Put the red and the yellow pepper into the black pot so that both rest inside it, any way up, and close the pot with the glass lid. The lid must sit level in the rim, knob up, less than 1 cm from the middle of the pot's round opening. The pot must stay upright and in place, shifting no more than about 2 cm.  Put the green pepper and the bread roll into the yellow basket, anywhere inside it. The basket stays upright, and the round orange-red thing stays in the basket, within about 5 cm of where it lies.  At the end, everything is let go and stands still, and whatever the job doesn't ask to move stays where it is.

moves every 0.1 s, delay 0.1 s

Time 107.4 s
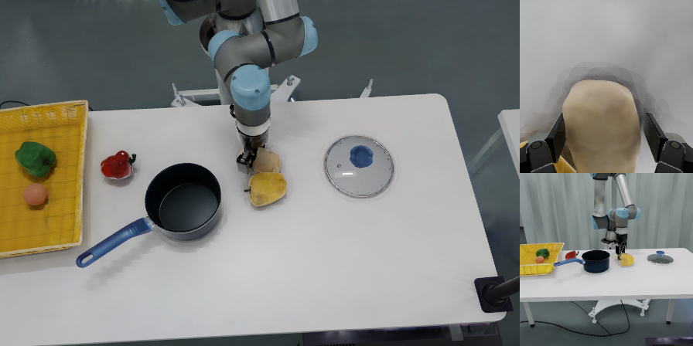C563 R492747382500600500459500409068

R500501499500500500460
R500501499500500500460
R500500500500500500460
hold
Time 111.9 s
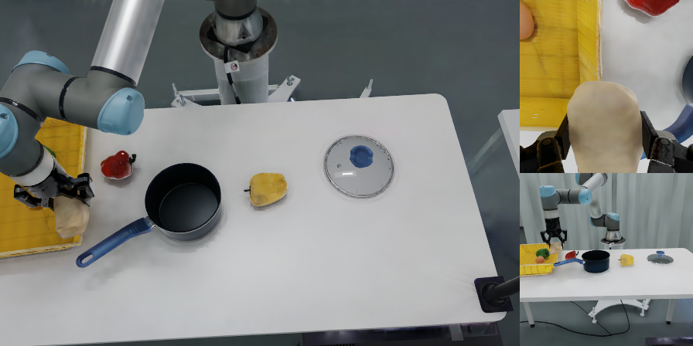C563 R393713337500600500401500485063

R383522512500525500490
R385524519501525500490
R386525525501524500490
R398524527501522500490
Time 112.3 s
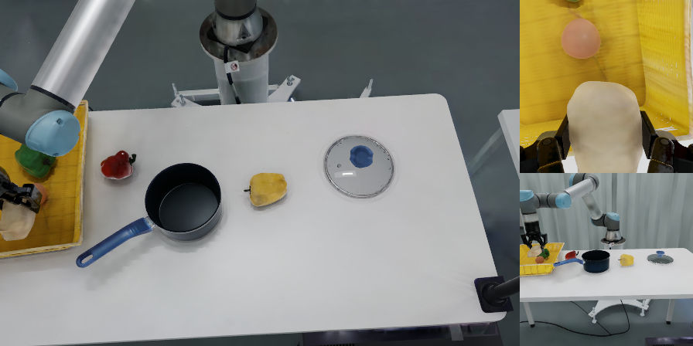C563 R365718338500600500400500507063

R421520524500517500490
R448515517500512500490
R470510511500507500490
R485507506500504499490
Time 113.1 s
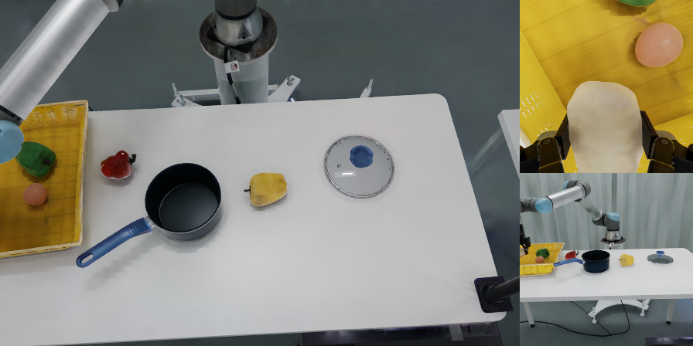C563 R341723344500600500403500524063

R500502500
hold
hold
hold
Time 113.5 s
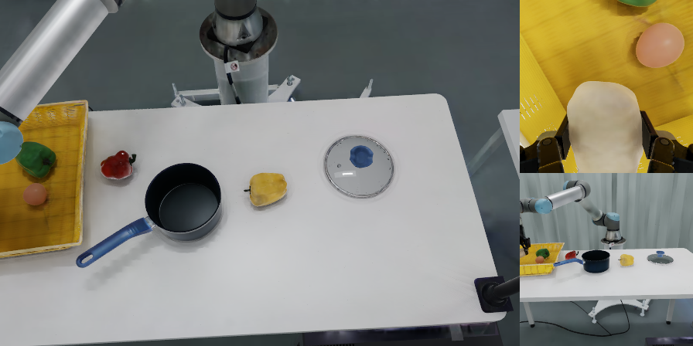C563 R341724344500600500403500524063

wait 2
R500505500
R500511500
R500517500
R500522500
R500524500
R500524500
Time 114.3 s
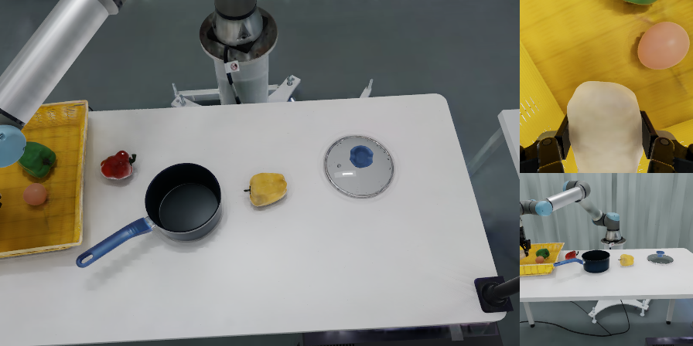C563 R341727344500600500403500524063

R500524500
R500524500
R500525500
R500525500
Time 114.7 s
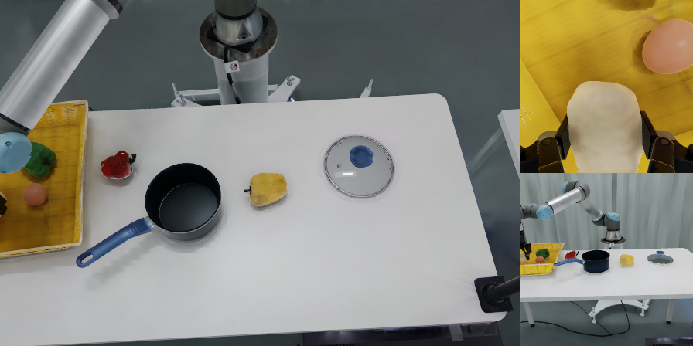C563 R341733344500600500403500524063

R500526500
R501524500
R501521500
R501517500
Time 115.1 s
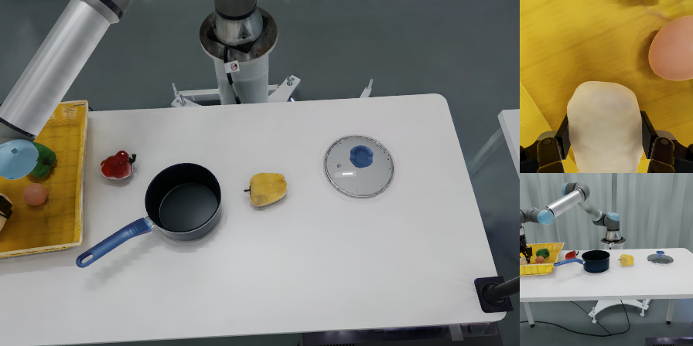C563 R341738344500600500403500524063

R500512500500500500526
R500508500500500500526
R500505500500500500526
R500503500500500500526
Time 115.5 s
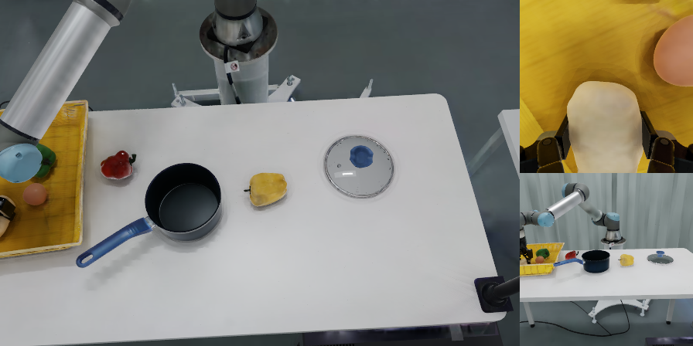C563 R341741344500600500403500524065

R500502500500500500521
hold
hold
hold
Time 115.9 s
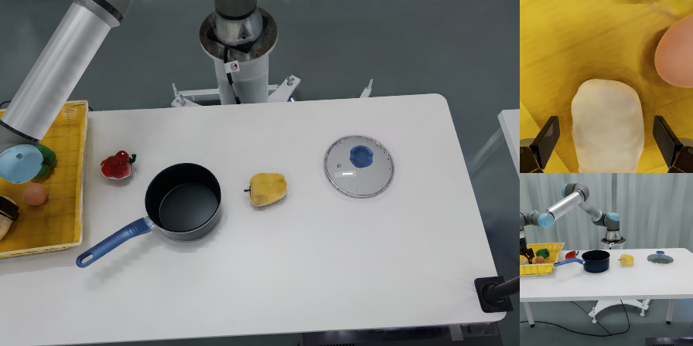C563 R341742344500600500403500524088

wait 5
R500488500
R500477500
R506459501500498500500
R511442500500496501500
R526437501500491501500
R541437502500486501500
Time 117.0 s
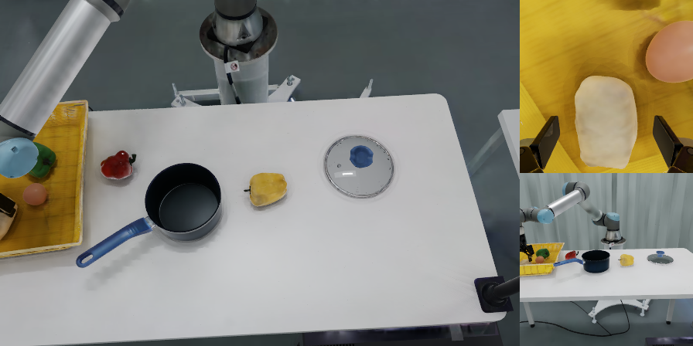C563 R342735344501600500403501523088

R553439503500483501500
R560442504500481500500
R564443504500480500500
R566444504500479500500
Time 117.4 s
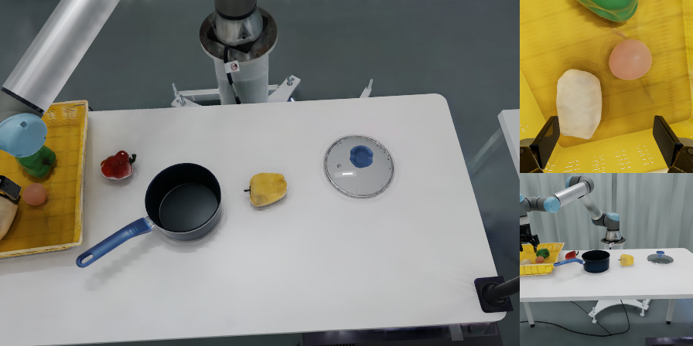C563 R353721345500600501401500511088

R560450504500481500500
R553456504499483500500
R537468503499488500500
R524479502499492500500
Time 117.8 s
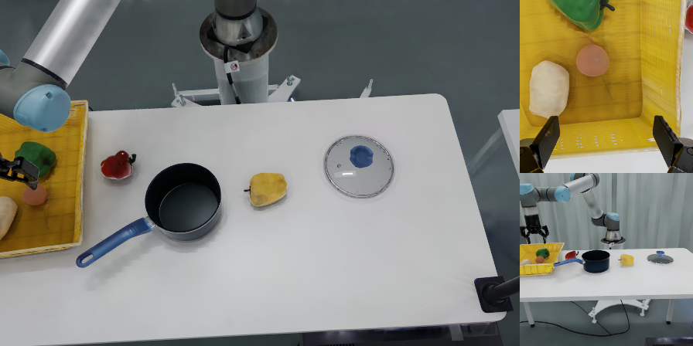C563 R368709347500600501400500495088

R513487501500496500500
R507492500
R504495500
R502496500
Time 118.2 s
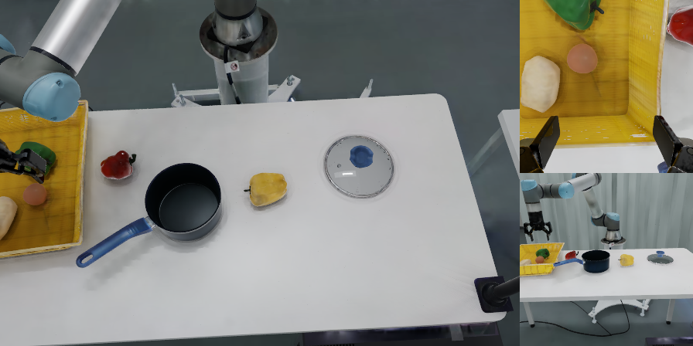C563 R372705347500600501401500490088

R501497499
R500497499
hold
hold
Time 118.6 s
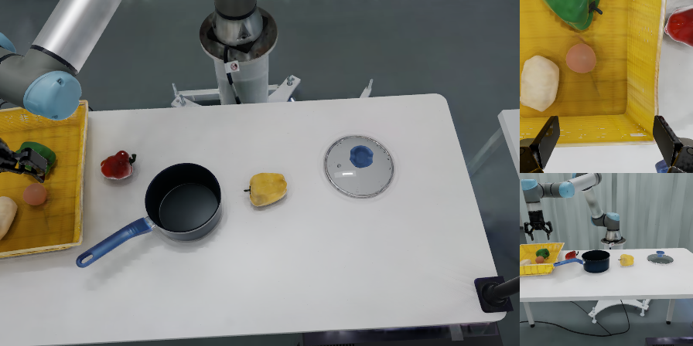C563 R372705347500600501401500490088

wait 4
R507503498500497500500
R527506490500490500500
R557511479500479500500
R595516468500466500500
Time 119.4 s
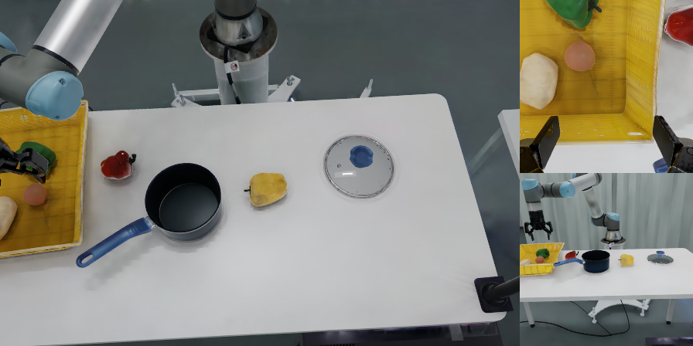C563 R374705346500600500401500487088

R631522463500453500500
R612519471500460500500
R635523475500452500500
R601517485500464500500
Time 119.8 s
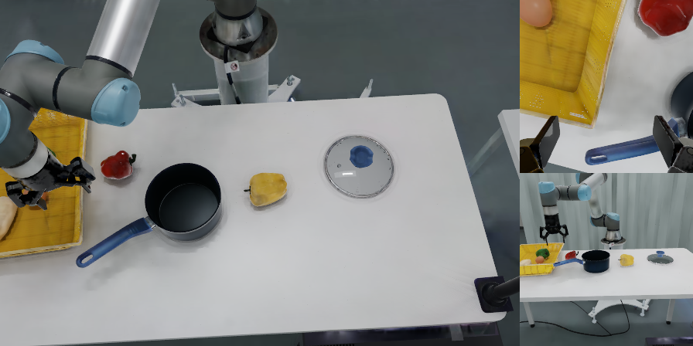C563 R400709339500600500410500457088

R627522490500454500500
R651527500500445500500
R626523503500454500500
R643527515500446500500
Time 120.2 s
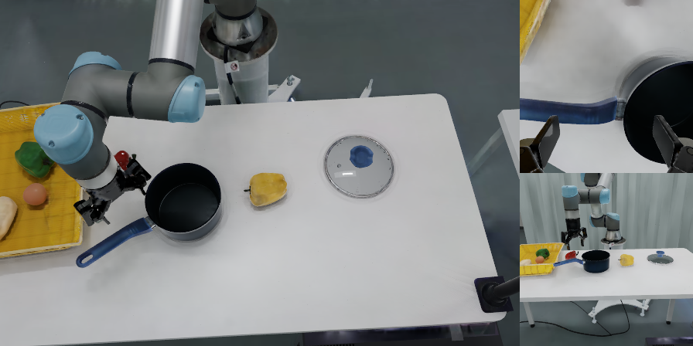C563 R430714337500600500432500426088

R604520515500460500500
R619523526500453500500
R627526538500448500500
R602521534500457500500
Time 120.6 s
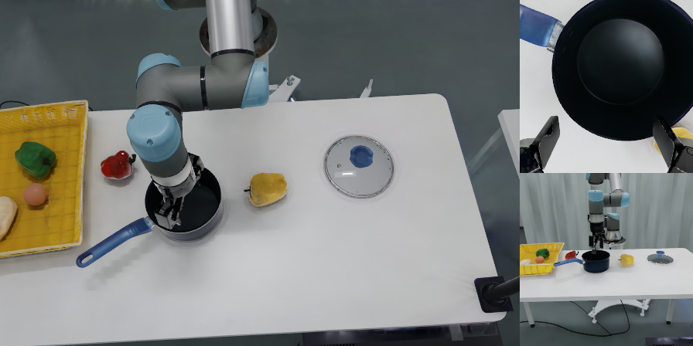C563 R460720341500600500466500406088

R604523542500454500500
R595522546500456500500
R585521546500459500500
R567517540500467500500
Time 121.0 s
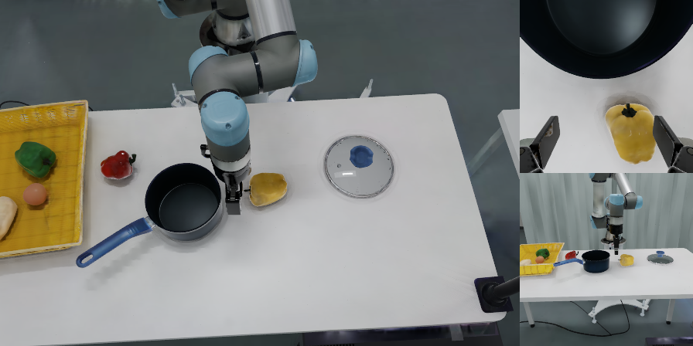C563 R485725351500600500504500400088

R545511528500477500500
R526507518500486500500
R513504510500493500500
R506502505500497500500
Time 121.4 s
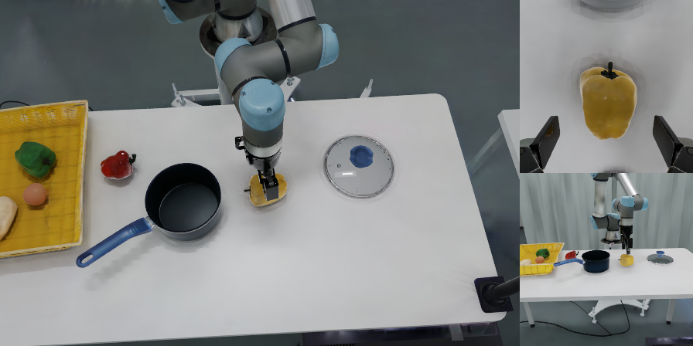C563 R498728359500600500526500403088

R503501503
R501501501
R501500501
hold
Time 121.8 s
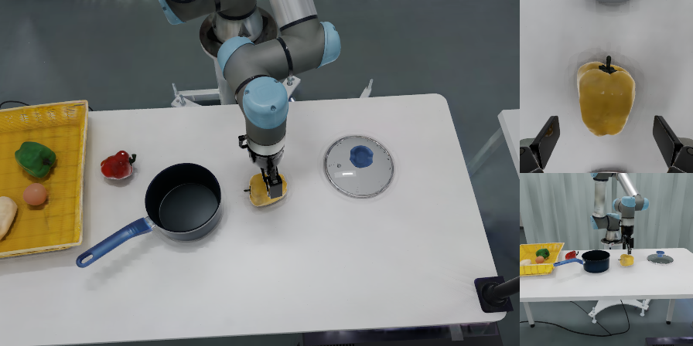C563 R499729360500600500528500404088

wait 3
R499506500
R499512500
R499518500
R499523500
R499524500
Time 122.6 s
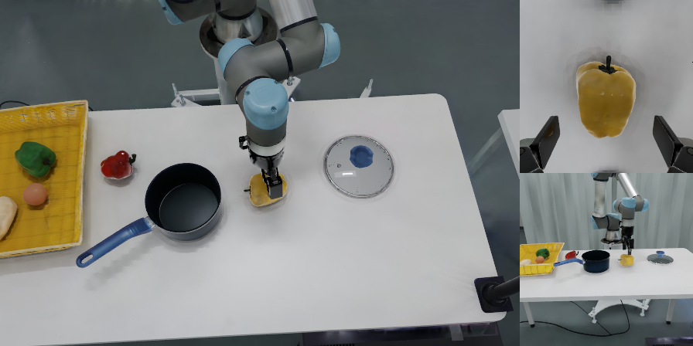C563 R499731360500600500528500404088

R499525500
R499525500
R499525500
R499526500
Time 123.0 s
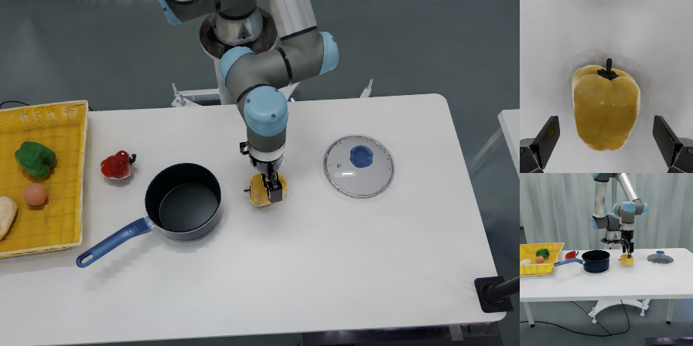C563 R499736360500600500528500404088

R499525500
R499523500
R499521500
R499516500500500500460
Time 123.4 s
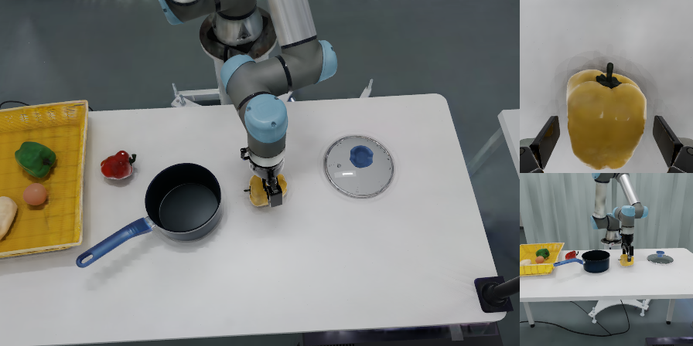C563 R499742360500600500528500404088

R499511500500500500460
R499507500500500500460
R499504500
R499503500501500500460
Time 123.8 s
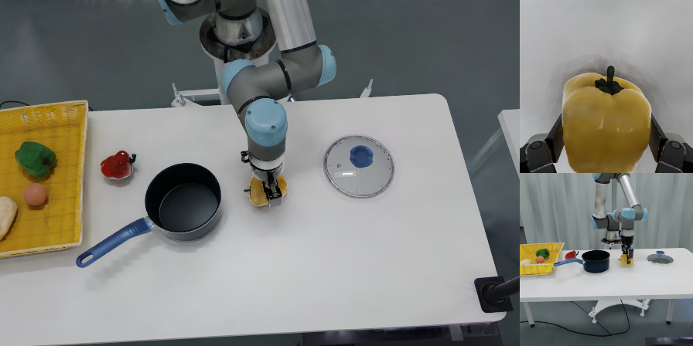C563 R500744360500600500528500404070

R499503501501500500460
R499503501501500500460
R499502501501500500460
R499502501
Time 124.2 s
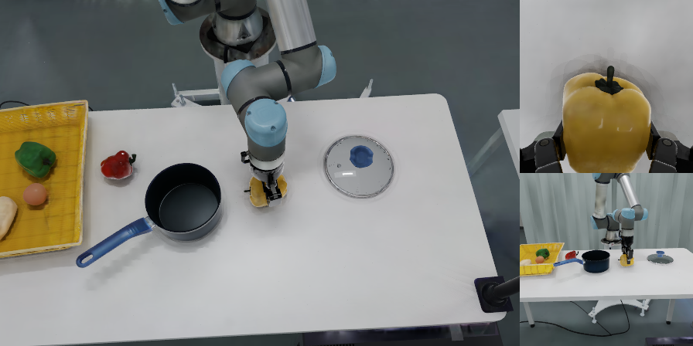C563 R500744360500600500528500404066

R499502501
R499502501
R499502501
R499490501
R499478501
R493460500500498500490
R487444497500496500490
R471438493500490500490
R458437490500486500490
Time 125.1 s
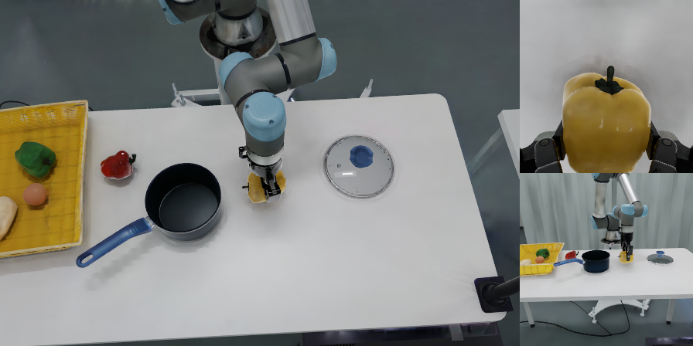C563 R498737360500600500529500404065

R446438487500482500490
R439440486500480500490
R442447487500481500490
R448453488500483500490
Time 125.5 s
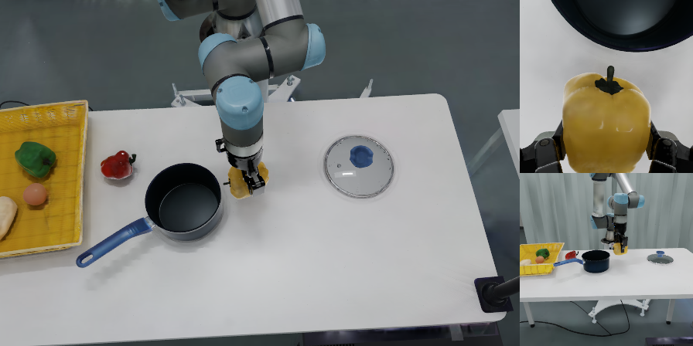C563 R487722357500600501542501409065

R463467492499488500490
R476478495499492500490
R487487497499496500490
R493493499
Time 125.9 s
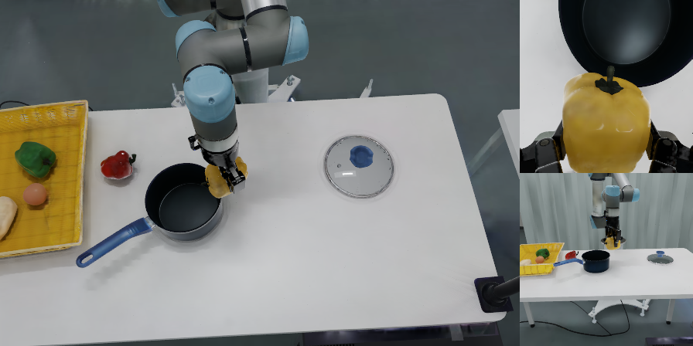C563 R477714354500600500552500415065

R496496499
R498497499
R499498499
hold
